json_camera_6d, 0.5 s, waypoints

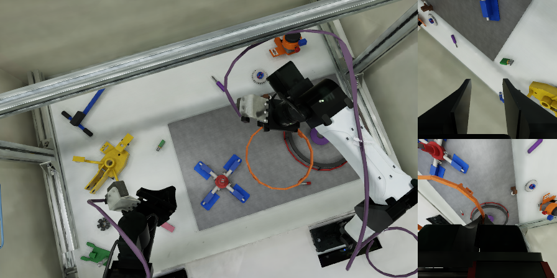R 189 -41 781, -26 15 95, 6 -98 17, 4. L -116 144 755, 5 -65 76, -65 56 52, 43. Camera 956, 0 -19 -98
{"right": {"position": [0.189, -0.041, 0.781], "rotation": [-0.962, -0.106, -0.251, 0.063, -0.983, 0.172], "gripper": 0.004}, "left": {"position": [-0.116, 0.144, 0.755], "rotation": [0.759, 0.518, 0.395, -0.649, 0.558, 0.517], "gripper": 0.043}}

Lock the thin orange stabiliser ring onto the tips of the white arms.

{"right": {"position": [0.125, -0.014, 0.810], "rotation": [-0.959, -0.183, -0.218, 0.143, -0.972, 0.186], "gripper": 0.000}, "left": {"position": [-0.120, 0.130, 0.745], "rotation": [0.746, 0.498, 0.443, -0.665, 0.508, 0.547], "gripper": 0.043}}
